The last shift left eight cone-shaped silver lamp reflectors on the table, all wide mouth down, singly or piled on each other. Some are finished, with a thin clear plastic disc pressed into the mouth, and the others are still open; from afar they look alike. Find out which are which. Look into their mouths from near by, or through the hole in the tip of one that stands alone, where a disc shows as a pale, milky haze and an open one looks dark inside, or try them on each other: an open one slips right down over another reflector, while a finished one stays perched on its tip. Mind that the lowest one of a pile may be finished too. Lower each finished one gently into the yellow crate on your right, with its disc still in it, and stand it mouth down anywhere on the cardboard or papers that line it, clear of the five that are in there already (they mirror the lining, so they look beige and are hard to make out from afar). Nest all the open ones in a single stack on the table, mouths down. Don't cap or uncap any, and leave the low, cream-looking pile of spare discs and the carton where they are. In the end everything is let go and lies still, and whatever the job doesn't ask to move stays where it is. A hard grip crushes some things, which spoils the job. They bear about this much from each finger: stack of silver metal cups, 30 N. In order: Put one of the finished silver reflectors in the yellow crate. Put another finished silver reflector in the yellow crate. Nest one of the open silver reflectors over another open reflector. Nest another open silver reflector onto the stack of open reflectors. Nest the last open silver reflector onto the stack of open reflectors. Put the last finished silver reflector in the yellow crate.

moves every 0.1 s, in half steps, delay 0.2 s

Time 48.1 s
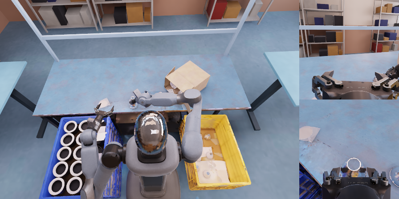C558 R454809437458578546574499567070e570722387 L415763405524522595597500476104e410779250

R500540494
R501518504500502500517
R501510501500502500517
R501502501500500500514
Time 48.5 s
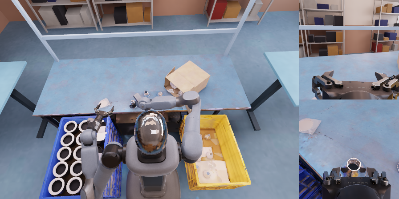C558 R455818436459579546574499567072e570727387 L415763405524522595597500476104e410779250

R500502500500500500505
hold
hold
hold
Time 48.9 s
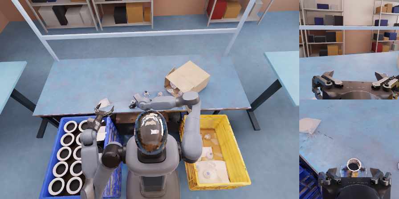C558 R455818436459579546574500567086e570726386 L415763405524522595597500476104e410779250

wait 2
R509484495500502500500
R516468488500506500500
R536450495499508501500
R549440501499510501500
R576452537500514500500
R580468557500514500500
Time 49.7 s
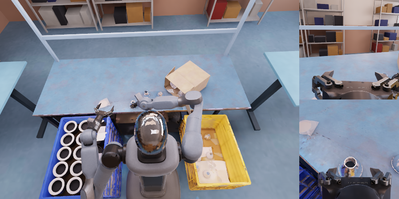C558 R462810436462579548579500562086e576724385 L415763405524522595597500476104e410779250

R593488575500516500500
R593494580501518501500e549504480
R582506571500516500500e538508482
R565514555500512500500
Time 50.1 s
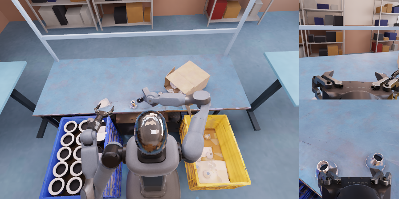C558 R480806449468579552585500553086e585721382 L415763405524522595597500476104e410779250

R542514535500508500500
R533514525500506500500
R514508509
R508504503
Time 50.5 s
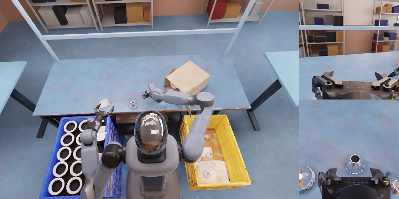C558 R489809457471579555588500548086e590722380 L415763405524522595597500476104e410779250

hold
hold
R495514510
R490526519
R484544530
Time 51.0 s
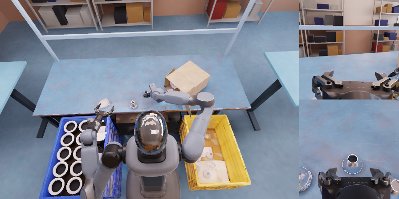C558 R490809458471578555588500547086e589723381 L415763405524522595597500476104e410779250

R481554539
R484556536
R490550531
R495536521
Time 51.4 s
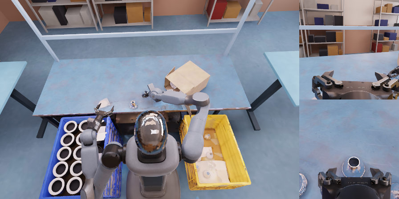C558 R486819465471579555588500548086e583727383 L415763405524522595597500476104e410779250

R498528513
R498514507500500500494
R499506501500500500494
R497500500500500500487
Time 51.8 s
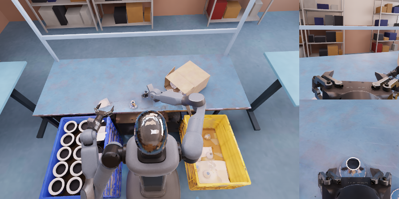C558 R485825468471579555588500547085e579730384 L415763405524522595597500476104e410779250

R497500500500500500487e496490504
R499500499500500500487e496490504
R499498501500500500489
R497498500499500501492
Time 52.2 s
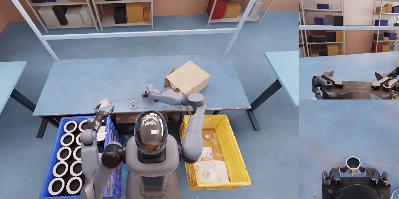C558 R485825468471579555588499547070e578730384 L415763405524522595597500476104e410779250

R499498499499500501494
R500498500500500500494
R500500500500500500504
hold
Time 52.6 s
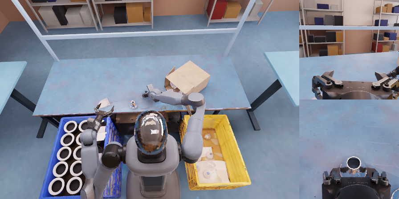C558 R485825468471579554588500547070e578729384 L415763405524522595597500476104e410779250

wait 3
R499484499
R500468500500498500500
R493448495501496499500
R488438487500496500500
R473450473500494500500
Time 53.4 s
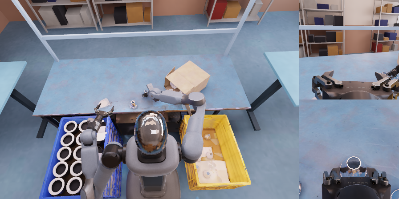C558 R485820467471579554588500548070e579726384 L415763405524522595597500476104e410779250

R471464467501494501500
R474482467
R480488478
R492494491
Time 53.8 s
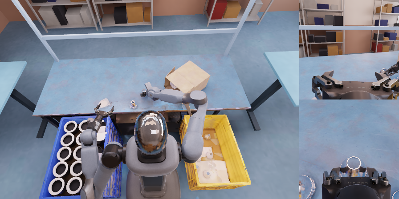C558 R479812461468579553586500551070e580723384 L415763405524522595597500476104e410779250

R496496496e494488502
Re497488503
hold
hold
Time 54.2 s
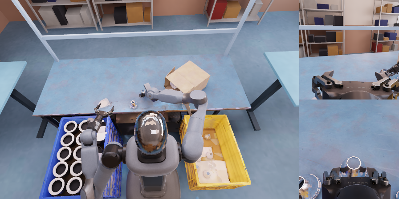C558 R478811460468579553586500551070e579722384 L415763405524522595597500476104e410779250

hold
R487496485499498499500
R476490473499496499500
R450478450500492500500
R440470436501492501500
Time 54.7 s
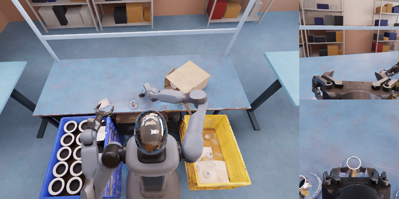C558 R476811457468579552585500552070e578721385 L415763405524522595597500476104e410779250

R425468419501490501500
R424468415500490500500
R435488430500492500500
R449506446
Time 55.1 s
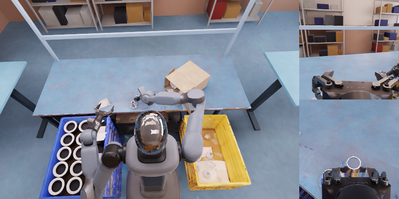C558 R463806443466579550582500557070e574721386 L415763405524522595597500476104e410779250

R475540469e482544500
R487562479e489558497
R499558493
R503538500
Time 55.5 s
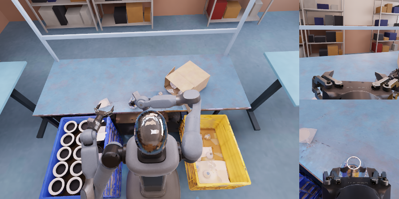C558 R456811435464579550581500559070e569724387 L415763405524522595597500476104e410779250

R501516504500500500517
R503508503500500500517
R501502501500500500513e503510497
R501502501e503510497
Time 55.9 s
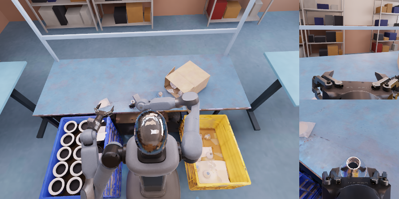C558 R455816435464579550581500559082e568729386 L415763405524522595597500476104e410779250

R504502504
R505500506
R504500504
hold
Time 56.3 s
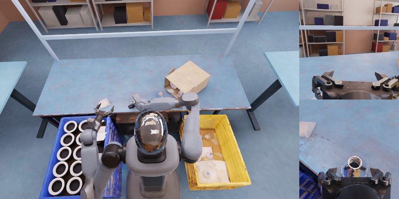C558 R455816435464579549581500559085e569730386 L415763405524522595597500476104e410779250

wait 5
R513488488500502500500
R528474478500506500500
R558466481500508500500
R580464490501510501500
